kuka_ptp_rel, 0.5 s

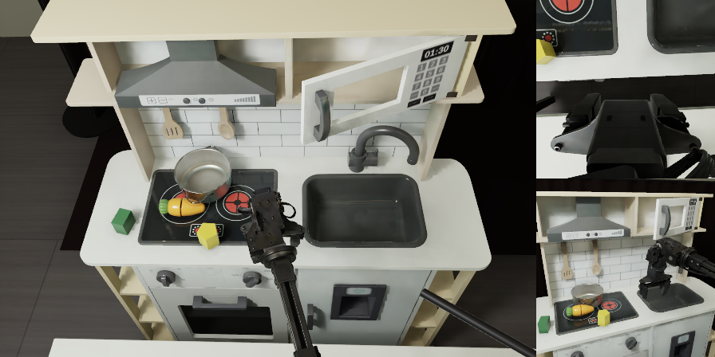R joints 13 -26 18 -7 85 18, 215 29 132, 26 -5 -97, -10 -99 3, 51. Camera -200 12 830, 61 3 -79, -2 -100 -5

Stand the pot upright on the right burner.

PTP_REL {A1 4.85, A2 14.04, A3 -10.08, A4 -3.69, A5 -6.26, A6 9.34}
